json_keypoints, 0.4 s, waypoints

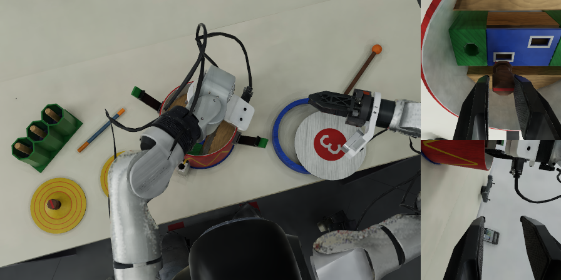R 279 -213 172, 49 85 -16, -3 20 98, 31. L 329 -5 109, 13 17 -98, -80 60 0, 19. Camera 86 30 932, 21 -5 -98, -24 -97 0
{"right": {"points": [219.6, -315.2, 191.2, 279.5, -217.8, 146.8, 278.0, -207.5, 196.7]}, "left": {"points": [312.6, -26.0, 226.4, 312.9, 6.5, 109.2, 344.4, -17.0, 109.4]}}

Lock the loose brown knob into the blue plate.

{"right": {"points": [219.5, -315.3, 190.9, 279.4, -217.9, 146.3, 277.9, -207.5, 196.7]}, "left": {"points": [312.0, -27.3, 226.5, 318.1, -1.2, 109.1, 334.1, -13.1, 109.0]}}
